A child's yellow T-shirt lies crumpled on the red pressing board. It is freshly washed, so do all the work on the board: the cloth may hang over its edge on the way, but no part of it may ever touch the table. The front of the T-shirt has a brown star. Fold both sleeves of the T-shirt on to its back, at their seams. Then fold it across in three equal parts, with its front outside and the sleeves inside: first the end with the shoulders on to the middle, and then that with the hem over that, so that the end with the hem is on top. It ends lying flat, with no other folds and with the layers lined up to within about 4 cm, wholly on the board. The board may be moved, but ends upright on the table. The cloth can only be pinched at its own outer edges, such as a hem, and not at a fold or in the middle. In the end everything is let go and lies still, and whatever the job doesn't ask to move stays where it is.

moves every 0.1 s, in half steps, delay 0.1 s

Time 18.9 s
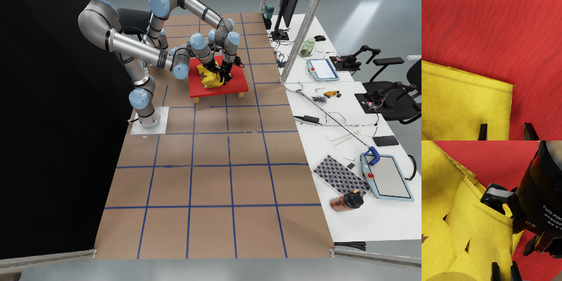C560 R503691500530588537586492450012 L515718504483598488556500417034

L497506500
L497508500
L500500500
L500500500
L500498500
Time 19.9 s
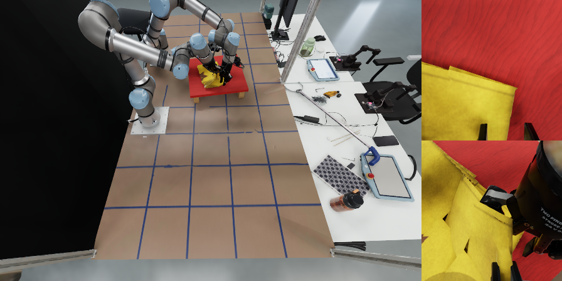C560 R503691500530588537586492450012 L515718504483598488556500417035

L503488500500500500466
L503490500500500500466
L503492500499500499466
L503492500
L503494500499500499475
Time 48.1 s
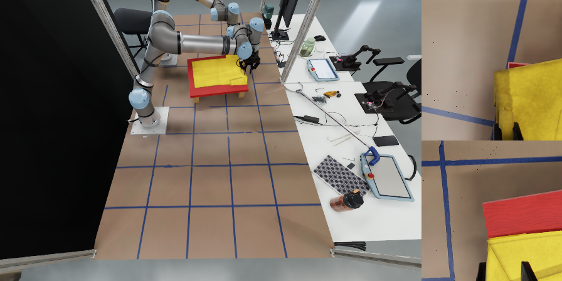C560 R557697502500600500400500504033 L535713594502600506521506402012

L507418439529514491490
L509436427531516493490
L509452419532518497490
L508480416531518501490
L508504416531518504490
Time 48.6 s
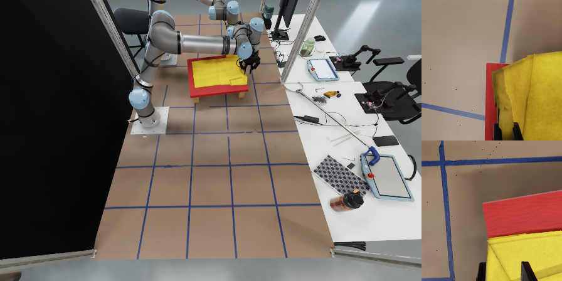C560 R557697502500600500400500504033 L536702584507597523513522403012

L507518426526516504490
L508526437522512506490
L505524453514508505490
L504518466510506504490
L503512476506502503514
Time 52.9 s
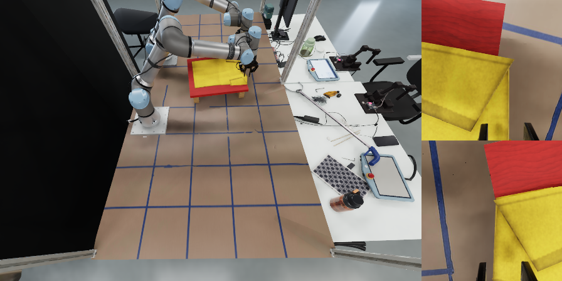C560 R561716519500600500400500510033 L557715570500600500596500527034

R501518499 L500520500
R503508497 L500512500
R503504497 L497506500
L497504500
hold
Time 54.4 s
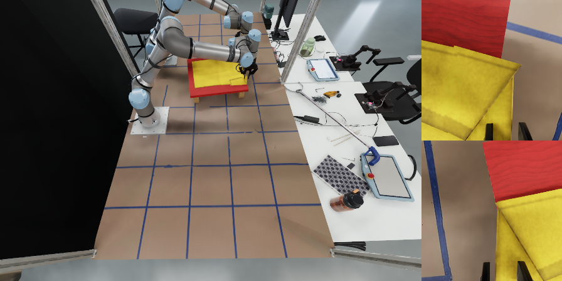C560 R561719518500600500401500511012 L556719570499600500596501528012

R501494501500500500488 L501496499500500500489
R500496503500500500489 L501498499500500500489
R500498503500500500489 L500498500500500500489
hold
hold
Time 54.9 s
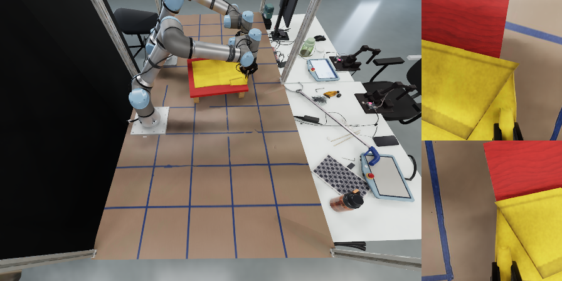C560 R561718518500600500401500511012 L557718570499600500596501528012

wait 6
R497490497501498496490 L497490500500500494490
R494478497502498491490 L496478499498502490490
R484450497505498483490 L487448499495502482490
R479420497510498474490 L477424498492504474490
R460394496514496464490 L460396496488506462490
R445374496515494457490 L445376496486508453490
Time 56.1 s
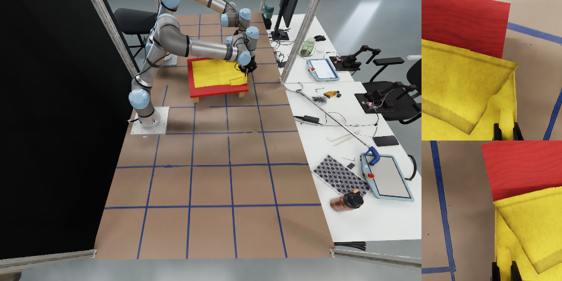C560 R560713519506600502401505510012 L555713569506600498596495527012

R422368491516492450490 L420372496486510447490
R402370490516490447490 L402374495486512444490
R380386489514488445490 L382390493490514442490
R363400487513486444490 L367404493491518441490
R349428488510486444490 L351430492494520441490
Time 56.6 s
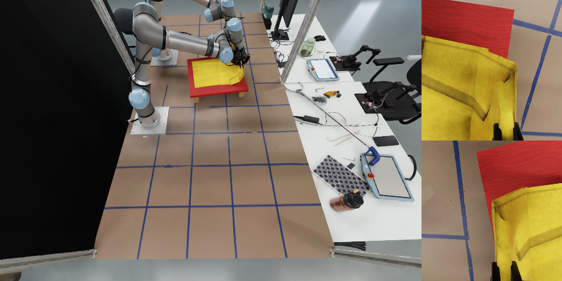C560 R548695518530595511405529507012 L543695569532594490593471524012

R339448490508484443490 L342452490497522441490
R335478489506484443490 L337482490501522442490
R332502489503484443490 L335506489504522442490
R336532487500484443490 L339534490507520444490
R342554487499484445490 L344556491511520446490
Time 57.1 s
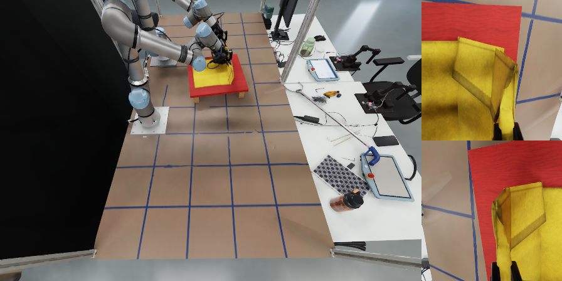C560 R525688516555582518417556502012 L520688567558580485582444514012

R356576489497486449490 L359576492512518451490
R371590488496488453490 L372590492513514455490
R395588491495492463514 L396588495510512466514
R416584492496494472500 L418584496508508473500
R436556491496496483514 L436558499505506483514
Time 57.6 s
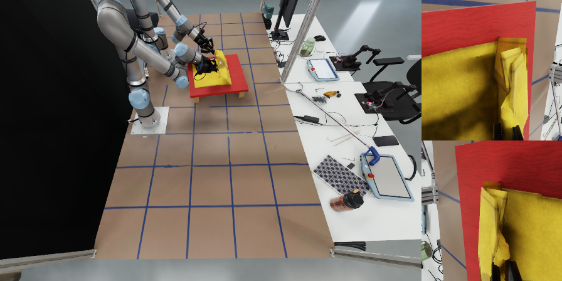C560 R504701515574564521435576495012 L499701566575564483565424503012

R450532493498498490514 L450534501504502490514
R446504489496500504521 L445506504503500506519
R434484486495502517507 L435486506505498518507
R410474483489504542508 L414478506506494541508
R420476484491504540508 L420478506506494541508
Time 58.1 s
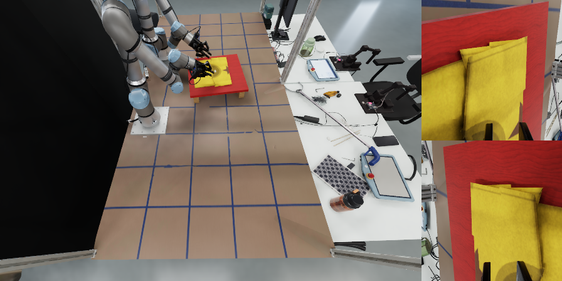C560 R496704514574564521436576494027 L492704566576563484564423501027

R398476481486504557505 L401478505507490558500
R421480486490504544500 L418482504507492546500
R404488484483504563500 L401488502509488565500
R419490486486504555500 L415492502509490556500
R394494483481506575500 L391496501511486580500
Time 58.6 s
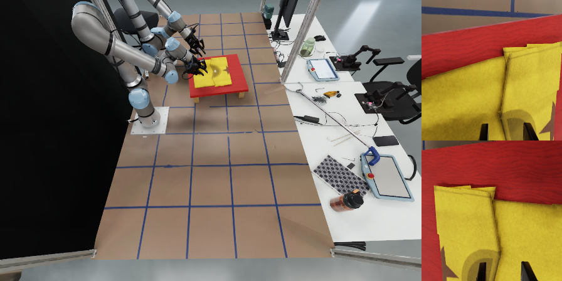C560 R482702511552584514416554491033 L477702567554583490584446502033

R383496483479506586500 L380496502512486589500
R372496481477508595500 L370496501514484598500
R384494482479506583500 L381494500513486587500
R401492484482506570500 L400494501509488573500
R431492489487504547500 L431494499507492549500
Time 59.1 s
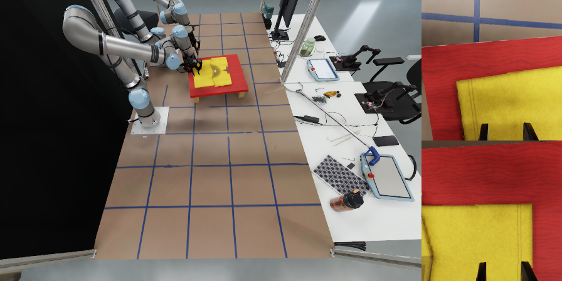C560 R466702509513599503401513490033 L461702567513599498599487507033

R457494494493502529500 L457496499504494531500
R479496497497502516500 L479496500502496515500
R490498499499500507500 L490498499500498508500
R496498499 L496498499
hold
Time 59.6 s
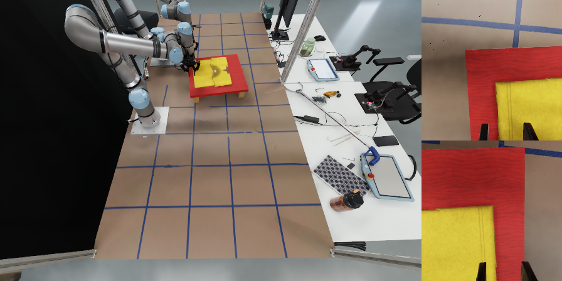C560 R460701508501600500400501491033 L455701567501600500600499509033

hold
hold
hold
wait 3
R504514498 L501514499
R507530498 L501530496501498499500
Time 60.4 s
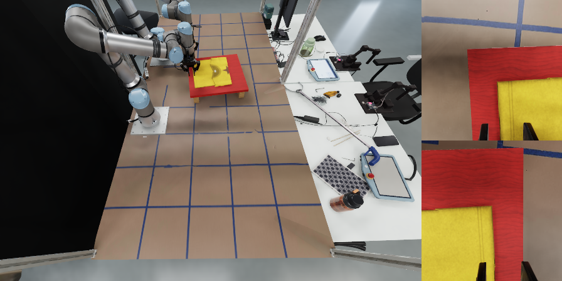C560 R460701508500600500400500491033 L455701567500600500600500509033

R512562492500496500500 L502562491501496499500
R516592488499494501500 L502590486501492501500
R516600488499492501500 L502598486501492501500
R514598488499494501500 L501596487501494501500
R508576491 L500574492
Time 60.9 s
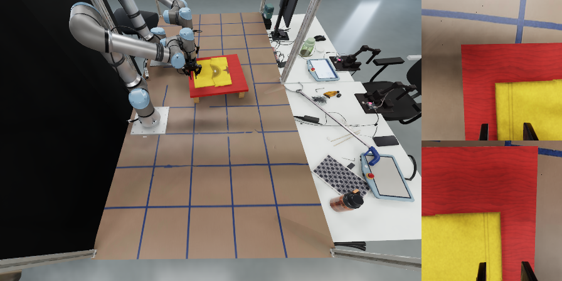C560 R463711507501600500401501488033 L456711565500600500599500512033

R504556493 L498554496
R501536496 L497532497
R500522497 L499518499
R499512499500498500467 L497510500500500500467
R497508497500498500467 L497506500500500500467
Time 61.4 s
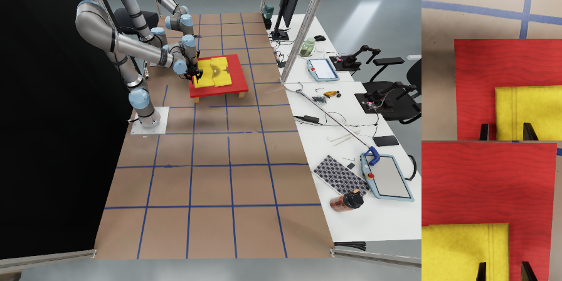C560 R464717506501600500401500487033 L456717565500600500599500513033

R497506497500500500467 L497504500500500500467
R497504497
R497502500500500503474 L497502500500500500476
R497500500500500503489 L499500499500500500489
R499500501499500501489 L499500499500500500489
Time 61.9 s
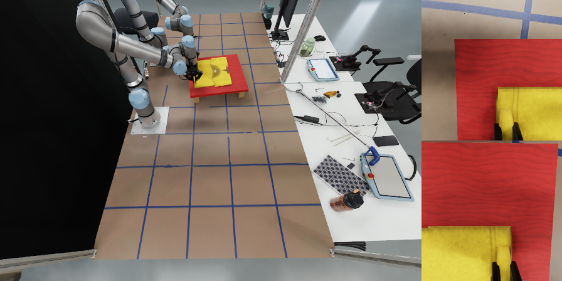C560 R464718506500600500401500487011 L456718565500600500599500513011

R500498500500500500489 L500498500500500500489
R501498501
R501498501
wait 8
R503488500499500504490 L503490500500500503490
R506476500499500507490 L506478500499500507490
R514446502498500514490 L513448501496500513490
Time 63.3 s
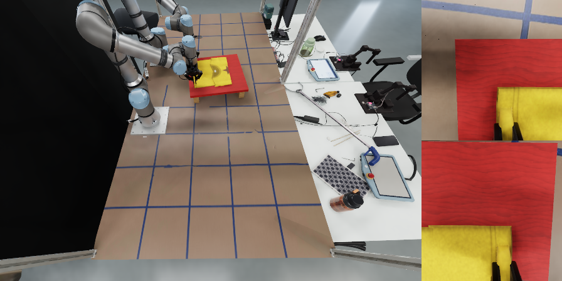C560 R463717506500600500401500487011 L456717565500600500599500513011

R524420503497500519490 L521422503497500519490
R541392505494500527490 L538392505494500527490
R557372508495500533490 L554372509495498533490
R580366510493500537490 L576366512493498537490
R598366513494500540490 L594368515494498540490
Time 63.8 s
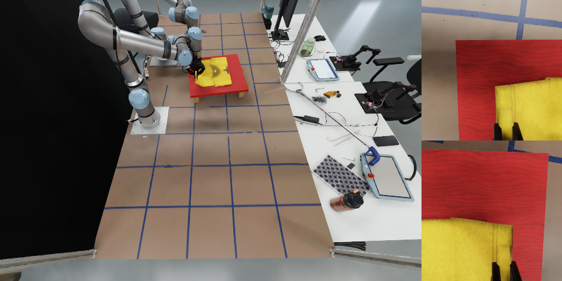C560 R469703507487599497402487487011 L462703566488599498598513513011

R620382516494498540490 L616384518492498541490
R634398519494498543490 L633398520492498541490
R651424520494498543490 L647426522492498541490
R661446521494498543490 L658448524492498541490
R665476523494500543490 L664478524492498541490
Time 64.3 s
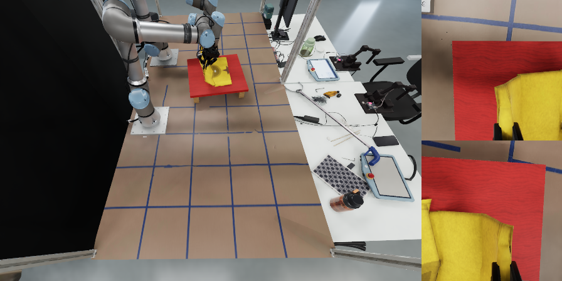C560 R486688510469595494406468487011 L478688568469595495594531513011

R668502522495500541490 L667502527494498543490
R665532523495500541490 L664532524494498543490
R661554521495500541490 L660554526494500543490
R647576519495500538490 L644576522495500538490
R633592517496500534490 L633594520495500536490
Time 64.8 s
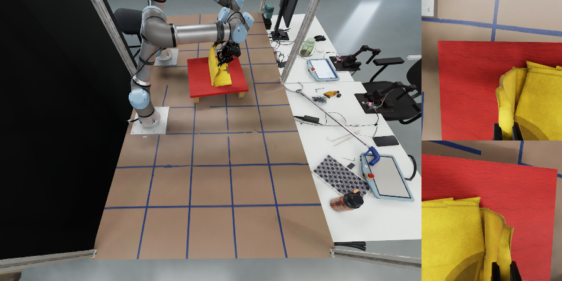C560 R513690514447584491416447488011 L505690572447585491584553512011

R604594513497500527514 L604594516496500529514
R583588510498500523500 L583588513497498521500
R560560505499500516515 L559560510498498514515
R544530505499500510515 L543532506498500509515
R527486500501500496521 L530486506501500496519
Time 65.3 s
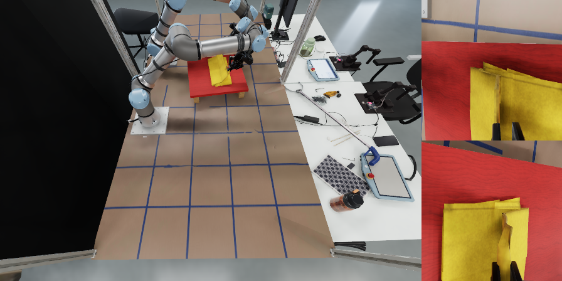C560 R526701515438578490423437489018 L518701574438578490577563512019

R515450498502500486508 L519450506502500486507
R491410489505500464508 L502410507507502466508
R469376483507502447507 L489376509509502449507
R439354475510502429505 L465354509512502430500
R418340469513504414500 L447340508514502416500
